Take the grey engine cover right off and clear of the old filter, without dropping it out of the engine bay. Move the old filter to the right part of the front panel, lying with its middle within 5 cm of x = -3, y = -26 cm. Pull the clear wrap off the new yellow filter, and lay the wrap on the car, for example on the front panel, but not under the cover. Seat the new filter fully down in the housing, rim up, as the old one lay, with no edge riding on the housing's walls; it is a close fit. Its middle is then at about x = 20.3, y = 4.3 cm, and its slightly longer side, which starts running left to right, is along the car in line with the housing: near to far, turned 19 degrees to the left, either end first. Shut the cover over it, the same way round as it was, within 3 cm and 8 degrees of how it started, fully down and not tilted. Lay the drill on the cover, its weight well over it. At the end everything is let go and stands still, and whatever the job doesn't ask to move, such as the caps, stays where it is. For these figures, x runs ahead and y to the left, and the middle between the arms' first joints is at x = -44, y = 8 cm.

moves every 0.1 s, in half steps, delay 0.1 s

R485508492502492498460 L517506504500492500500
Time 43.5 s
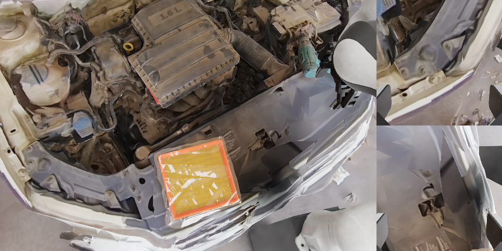C567 R581655337501600496520496402083e604567224 L390650301500600502521502402085e415567184

R470514481502486498460 L535512508500484500500
R450524469504478496460 L556520514502478500500
R444526468504476496460 L564524517502474500500
R451522473504478496460 L554520514500478500500
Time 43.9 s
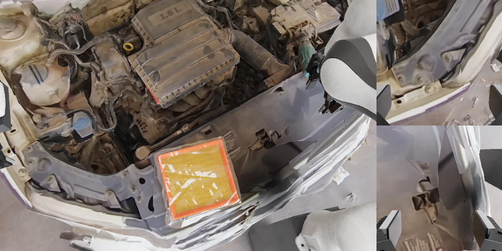C567 R571660332505600499535497406048e606568222 L401654303500600503536503407085e417567185

R451522473504478496460 L554520514500478500500
R448524470504476496460 L558520516502474500500
R448524470504478496466 L556520514502478500500
R450524471504478496475 L558522514500478500500
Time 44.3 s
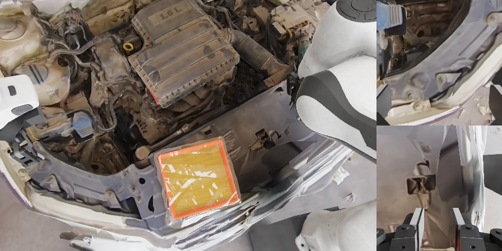C567 R562664326508600502548497413015e609569222 L411657305499600503549503413085e418566187

R451522473504476496485 L556522516500474500500
R450524471504478496494 L554520516500478500500
R448526470504478496500 L558520516502478500500
R448526470504476496500 L558518516502474498500
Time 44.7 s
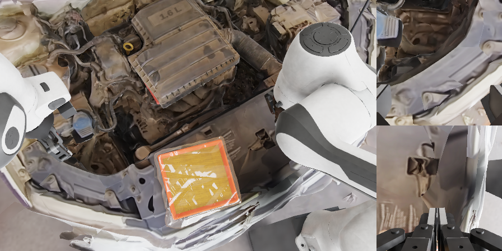C567 R551669320511599506564498424002e610568223 L423662308499600504566504425085e420565191

R450522471502478496500 L556520514502478500500
R452524469504478496499 L558520516500476500500
R452526469503476494499 L560520517500472500500
R456524469504478496499 L554520514500478500500
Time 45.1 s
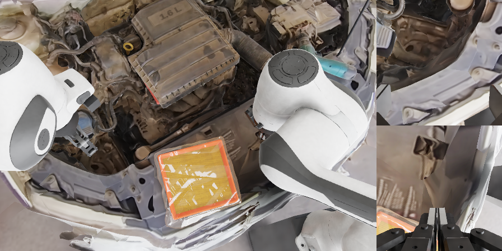C567 R543673314513599511576497435002e610567226 L434665310498600504577504436085e421564195

R458524467504480496499 L554520516502478500500
R458524465504476496499 L556520516502474500500
R460524464503478494499 L556520514500478500500
R462526464502478496499 L558520516500478500500
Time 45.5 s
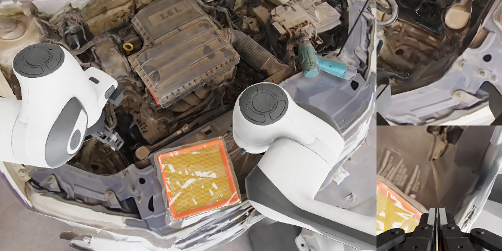C567 R534678306515598515585495448002e609566229 L446670313497600504586504450085e423562202

R464524466504474496499 L554520518502472500500
R465522462504478496499 L554520514502478500500
R467524457503480494499 L556522514500478500500
R469524459503476494499 L554520518500474500500
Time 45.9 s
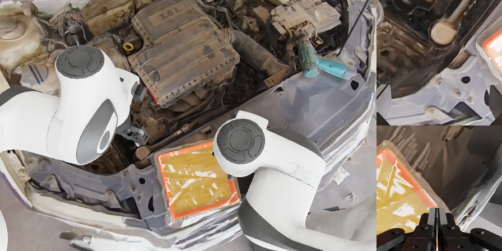C567 R527683298516597520593492465002e607564233 L458674315497600504595504469085e424561211

R467524461504478496499 L554518518500478500500
R473524457504478496499 L554520516500478502500
R475524455503474494499 L552520516502474502500
R475524455504478496499 L556520514502478500500
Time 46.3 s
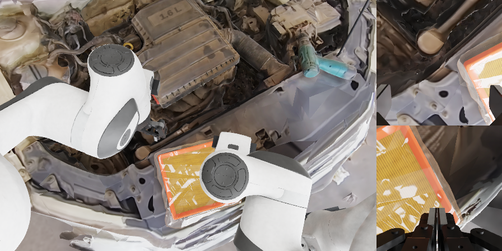C567 R521688288515596525598489482002e604563235 L470678318496600504599504486085e424561221

R477524454504480496499 L556520516500478500500
R477524454504476496499 L554520518500474502500
R478524452502478496499 L556518518500478500500
R478522452504478496499 L556520516502478500500
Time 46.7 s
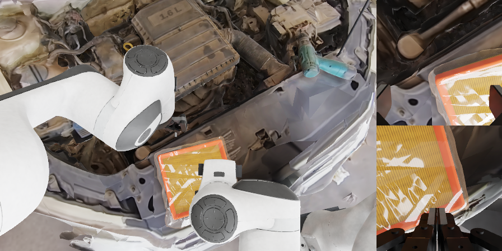C567 R517692279514595530599486498002e600562237 L481681321495600504600504503085e421562236

R481520458503478494499 L546520515502476502500
R478522452504478496499 L554520514502478500500
R487514475502490498499 L531510509500488500500
R490510483502492500499 L519506510500492502500
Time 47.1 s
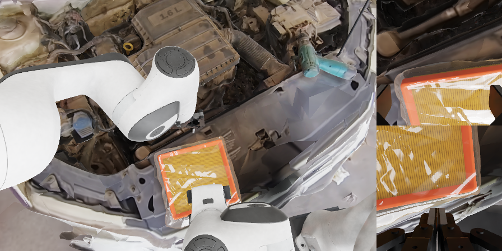C567 R514696271513594533598483509002e596561239 L489685323495600504599504516085e417565248

R490510481500490498499 L523506505500490502500
R489512475502488498499 L529510505500490500500
R492510481502492498499 L519510508500490500500
R492508487502494498499 L513506507500492502500
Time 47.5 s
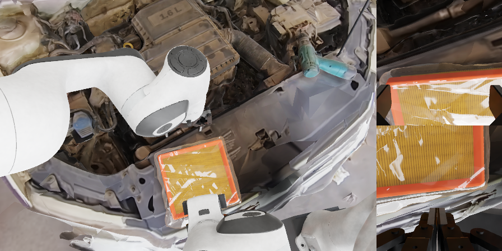C567 R512697268512593535597482516002e594561240 L493686324495600504597504522085e417567252

R493508489500494498499 L517506504500494502500
R493506491500494498499 L515506504500494500500
R492506487500494500499 L513506507
R492506487502494500499 L513506505500494500500
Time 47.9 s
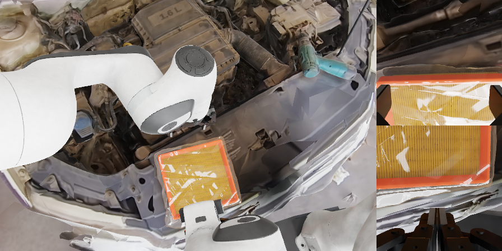C567 R511698265511593535596481521002e592561241 L496687325495600503596504526085e418568255

R495504493 L510504503
R498504498 L504502502
hold
hold
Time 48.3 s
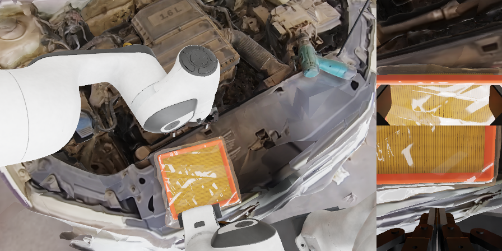C567 R511699264511593536596481521002e591561241 L497687325494600504596504528085e418569256

hold
hold
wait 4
R500524500498500500499 L500530498498500500500
R500550502496500500499 L502560496496500502500
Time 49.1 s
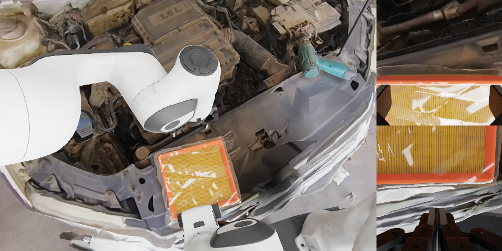C567 R511702264511593536596481521002e587561245 L497691324493600502596506528085e419571259

R500554502 L504562498
R495554511 L501558508
R490556515 L494552519
R491552511 L495550511
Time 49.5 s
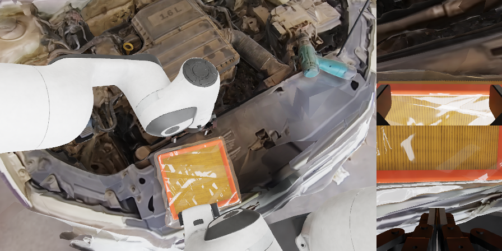C567 R510711265510593535596481522002e577562257 L496701325492600502596507528085e419575266

R494552517 L499552510
R490544517 L495544513
R495540509 L499540508
R497530510 L502532502
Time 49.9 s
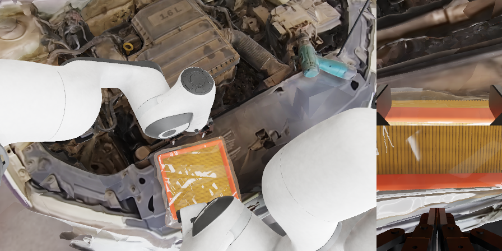C567 R509722268511594534596481521002e565567273 L495713327493600501596507528085e421579271

R494508515 L502510500
R497504508 L502504496
R499502510 L503504490
R496500517 L503504488
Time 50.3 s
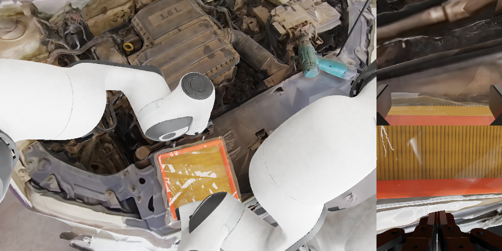C567 R508723270510593534596482521002e563569277 L496714326493600501596507528085e421581273

R498498514 L503500490
R499498512 L503500492
R501498508 L501500492
R499496508 L501500494
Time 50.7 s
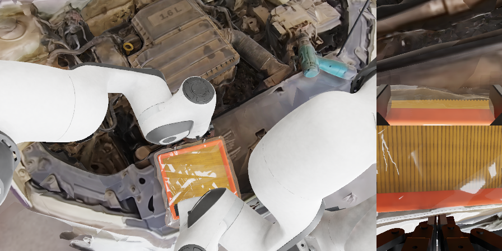C567 R508723272511593534596481521002e563569278 L496715324493600502596507528085e422580272

R501496508 L499500494
R501496508 L501500494
R493496505498500504499 L491500491
R482496502499498506499 L481498488
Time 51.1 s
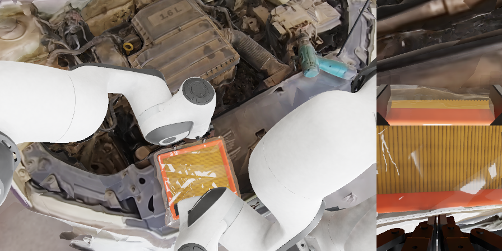C567 R507723272510594533596482521002e563569278 L496715324493600502596507528085e421580271

R466496498497496512499 L462496484
R453496495498496514499 L454496481
R440496489497498512499 L439496475
R432496488 L433494475
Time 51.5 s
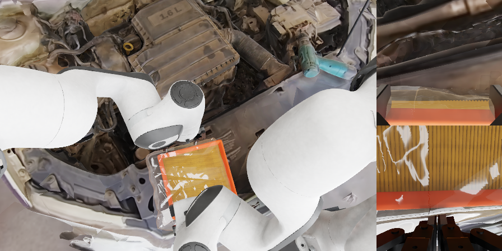C567 R497722269500595530597492524002e561571279 L485714321492600502596507528085e418575267

R441496491 L443494476
R443498490502498502499 L445494478
R438496489 L443494476
R443496490 L443494476
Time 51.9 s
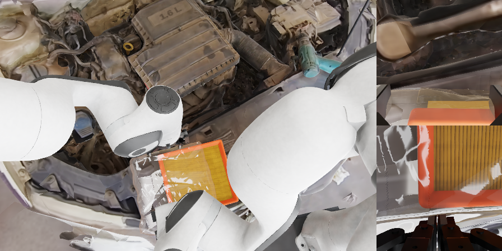C567 R486721266498595530597494525002e556574281 L474713318492600502596507528085e416571261

R441498491500500502499 L443494476
R438496489 L441496477
R443496490 L445496478
R443496490502498502499 L443496476
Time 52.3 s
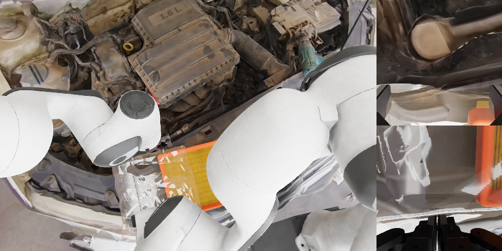C567 R472721262496595530597496525002e549579283 L461713314493600502596507528085e414566252

R438496489 L441494477
R443498490 L443496478
R441498491502500502499 L443498476
R438498489500498502499 L441498477
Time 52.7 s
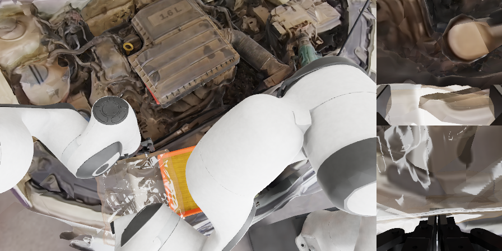C567 R460720259494595529597499526002e543584283 L449712311493600502596506528085e414563244

R443496490 L441496478
R460510486500494504499 L448508470500494498500
R476520481501488506499 L458518465500490498500
R486516487501490506499 L469518471500492498500
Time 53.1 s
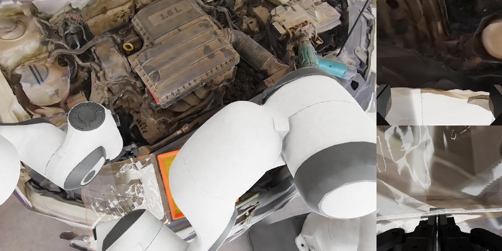C567 R453722255490595528595502530002e539588282 L439713306493600501595506531085e415562239

R495520493502490504499 L479518476502492500500
R503522494502486504499 L485520476502490500500
R507528489501486506499 L482526468502488500500
R504514496500492504499 L490518479502492498500
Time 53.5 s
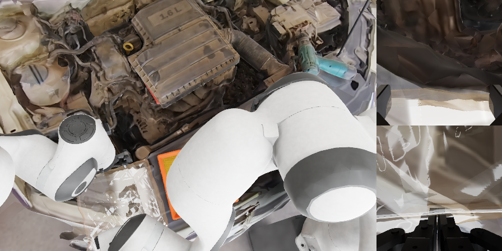C567 R453727251484595527592505538002e537590282 L436717302494600502592505539085e414562240

R500508502502494502499 L490512487500494500500
R502508500502494502499 L492512485500494500500
R502512498500492502499 L492516481500494500500
R502512500500494502499 L494514485
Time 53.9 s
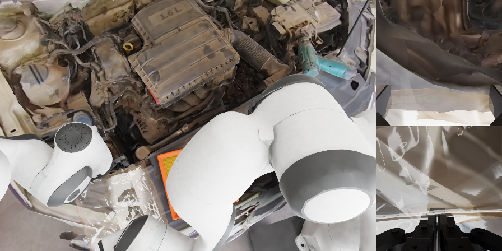C567 R454729250482595525590506542002e537591282 L434719300493600502591505542085e412562242

R500508502502494502499 L494510487500496500500
R502508500502494504499 L492510485500494500500
R502510498 L494512483
R502508502500496502499 L497510488500496498500
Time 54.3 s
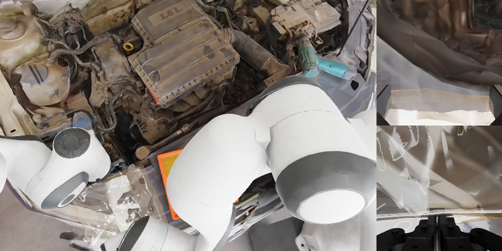C567 R454730249479595525589508545002e536591282 L433721298493600503589505545085e411563243

R500502504 L499506492
R499498506 L500502496
R499498506 L502500496
R499498506 L502500496
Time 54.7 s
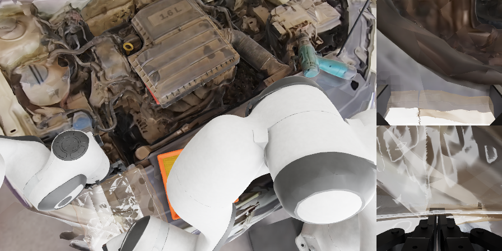C567 R454731249479595524588508546002e536592282 L432721298494600502589505546085e410563244

R499498506 L502500496
R499498506 L502500496
R498498504 L502500496
R498498504 L501502494
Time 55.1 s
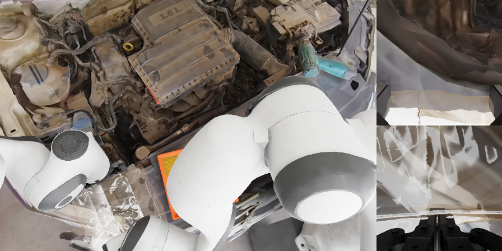C567 R454731249479595525588508546002e536591281 L433721298494600502589505546085e410563244

R502498498 L498500500
R503500492 L495498507
R506498485 L492494515
R510498481 L490490521
R510480485 L492472515
R507462493 L495456507
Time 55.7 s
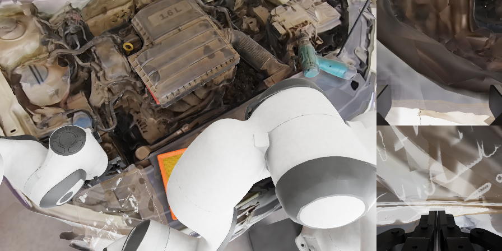C567 R455728246478594525588508546002e538588280 L431718301494600502589504546085e414562237

R508432499 L495428507502504502500
R512418503500502498499 L497414512
R527432523498508498499 L499430524500508500500
R539458544496512498499 L495458531500512500500
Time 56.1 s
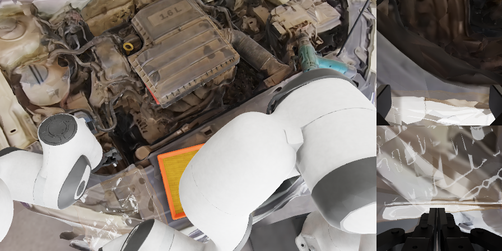C567 R457714250479594526590509543002e546580279 L431703304493600504591505541085e421560223

R542478552492512499499 L494480535500512498500
R538484552492512501499 L494484535502512500500
R538484550494512501499 L496484535502514502500
R542492554494514501499 L496488537500514502500
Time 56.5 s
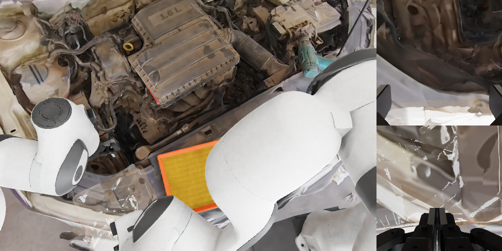C567 R464711260480595524593511535002e554574279 L431700310494600506594504534085e421560222

R528496535494508501499 L495494525500508500500
R526494535494508501499 L495492529500510500500
R533492541494512501499 L495492531502514500500
R541488560494514501499 L495490543502514500500
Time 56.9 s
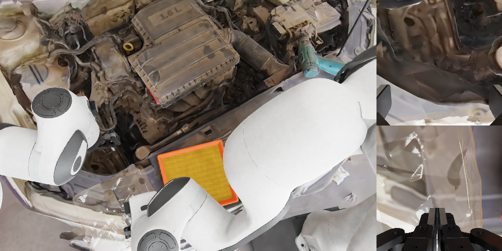C567 R470709272481596522596513525002e561571279 L431699316495600507597504524085e419560226

R529494539496508500499 L493496529502510500500
R526496531494508501499 L495496527502510502500
R531494539494512501499 L495492531502514502500
R541488562494514503499 L495490543502514500500
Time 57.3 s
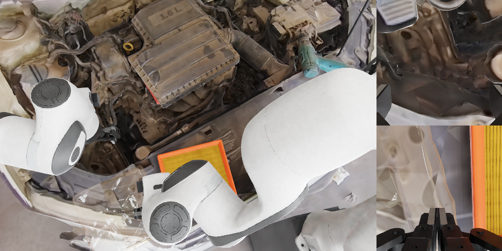C567 R475708280482596521597514518002e566568278 L430698321494599509598504517085e417560229

R529494541496508502499 L493494529500508500500
R526496531494508501499 L495494527500510500500
R529494541494512501499 L497492530502514502500
R539488564494514501499 L497490543502516500500
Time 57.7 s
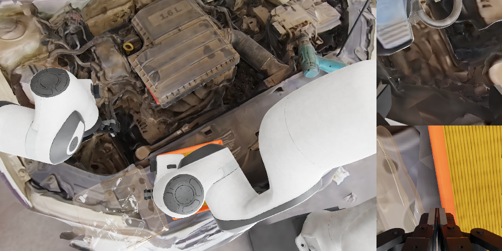C567 R482706292483597519598516508002e571565277 L430696328496599510600504507085e415561234

R526494537496506502499 L493496527500510500500
R523496530494506501499 L495494525500508500500
R525492541494512501499 L497492528502512502500
R538488566494514501499 L499490540502516502500
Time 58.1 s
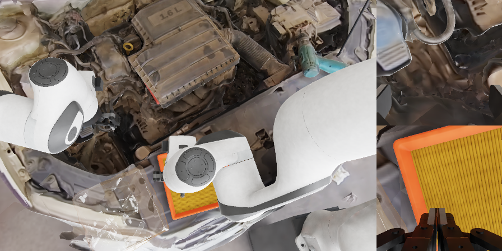C567 R487705301483597517599517501002e574564275 L430695333496599511600504500085e413561237

R524494537496508502499 L493496527500510500500
R521496528494508503499 L495496525500508500500
R525494541494512501499 L497492527502512502500
R534490567494514501499 L500492538502516502500
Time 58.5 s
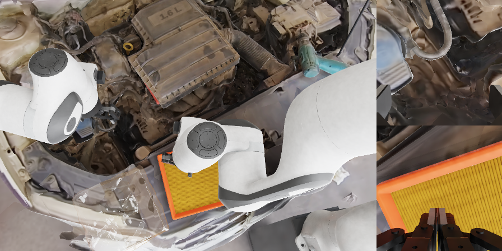C567 R493703313483597515598518491002e577563274 L430694339497599513599504490085e411562241

R523496540496508500499 L497496527502510500500
R518496530496506500499 L497496523502508500500
R521492544494510503499 L499494526502512500500
R532490567494514503499 L502492534502514500500
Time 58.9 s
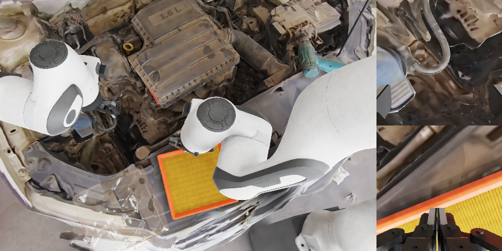C567 R497701321483598514597519484002e579563274 L430693343498599514599504483085e410563244

R521496542496508500499 L499498524500510500500
R514496533496508500499 L499498522500510502500
R517494544494512501499 L501494526502512502500
R528492569492514501499 L504492534502514502500
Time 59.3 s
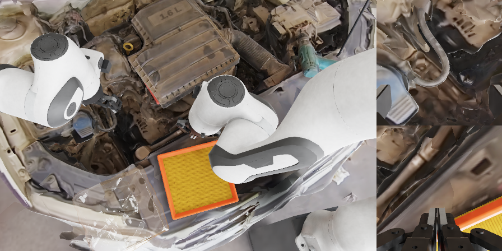C567 R503699334483598513595520474002e580563276 L432692349500599515596504474085e408564247

R517498544494506501499 L499496522500510500500
R510498535494506503499 L500498520500510500500
R517496544494512503499 L503496524502512500500
R526492570494514501499 L506496532502514500500
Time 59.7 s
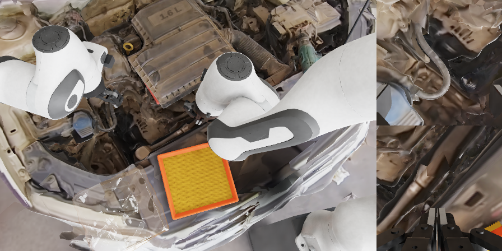C567 R507698345483598511592520466002e582563280 L433692354501599516594504466085e407565250

R515498545494508501499 L500498522502510502500
R508498537494506501499 L502498520502508502500
R513494545494510503499 L502496522502512502500
R522492570494514503499 L507496529502514500500
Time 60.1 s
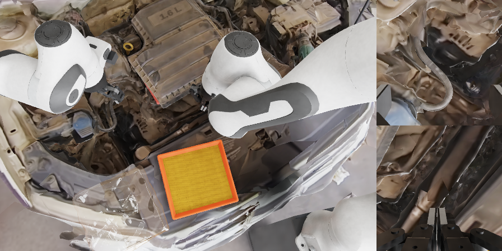C567 R510697353483598509590520460002e583564284 L434691357502599517591505459085e406567253

R513498547494508501499 L500500522500508500500
R508500537494506501499 L502500518500508502500
R509494545494510501499 L504496522502512502500
R520492570494514503499 L509496527502514500500
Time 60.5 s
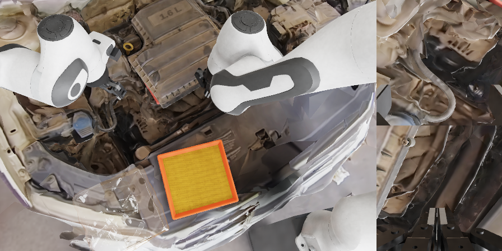C567 R513695365482598508586519453002e585566289 L436691361503598517588506452085e404568256

R513500547494508501499 L502500520502510500500
R507500540496506500499 L502500518502510502500
R507496545494510501499 L506498519502512502500
R516492571494514503499 L511498525502514500500
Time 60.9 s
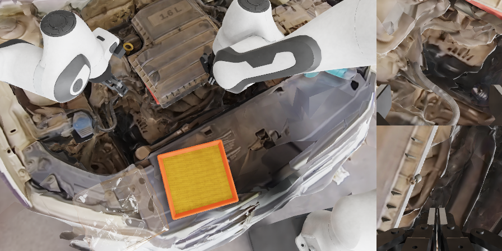C567 R517694378481598506581519445002e587569296 L438691365505598519583506444085e404570259

R514500549494508501499 L506500517500508500500
R507500540496506500499 L504498516500508502500
R505496546494510501499 L506496519502512502500
R514492571494514501499 L511498525502514500500
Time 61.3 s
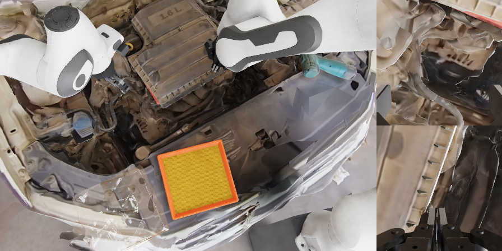C567 R519693387481598505578518439002e588572301 L440691368506598519579507439085e403571261

R510500549494508501499 L504502518502508500500
R503500542496506500499 L504500516502508502500
R505496548496510500499 L508498519502512502500
R514492571494514501499 L513498525502514500500
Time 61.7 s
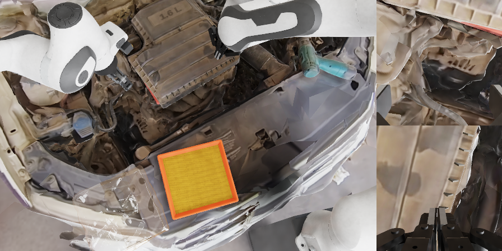C567 R522692398480598503573517433002e589576307 L442691371507598520574508433085e402573264

R509500547494508501499 L504502518500508500500
R503500542494506503499 L504500516502508502500
R506496550494510503499 L508496519502512502500
R514492571494512503499 L513498525502514500500
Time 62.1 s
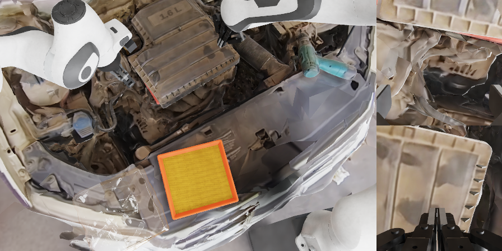C567 R525691410479598502567515427002e589581313 L445691374509598520568509427085e402575267

R507498547494508501499 L504500518500510500500
R501498540496508500499 L502500516500508502500
R504496550494510501499 L506498519502512502500
R514494567494510501499 L511498525502514502500
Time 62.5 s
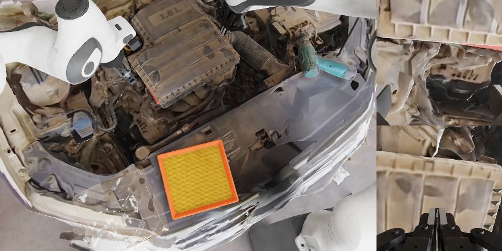C567 R527689421479598501562514422002e589587319 L447692378510597520562509422085e401577269

R510500549494508501499 L506500517502508500500
R500498534496506500499 L502498514500506500500
R497496528496506500499 L503498512502508500500
R504498534496506500499 L504498514502506500500
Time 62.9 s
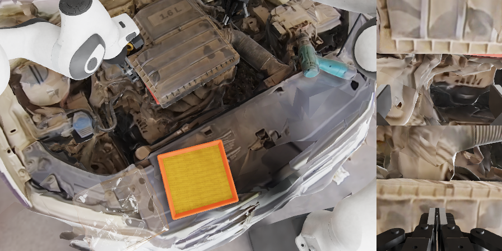C567 R530688430478598499557512419002e589594325 L449692380512597520557510419085e401579271

R503502528 L501500512500504502500
R498502518498504500499 L499498510500504502500
R496498515 L499498508500504502500
R499500512498502500499 L497500508
